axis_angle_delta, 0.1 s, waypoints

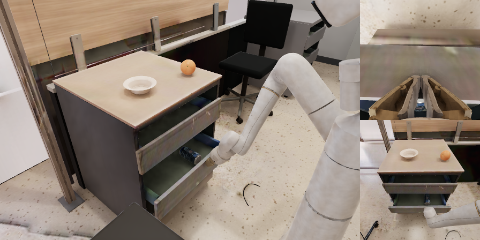R 546 -105 369, 52 -1 -86, 3 100 0, 0. Camera 66 770 1313, 51 -66 -56, -79 -61 0

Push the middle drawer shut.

position: 7.3 -0.1 0.2; rotation: 0.00 -0.99 -0.10 0.8
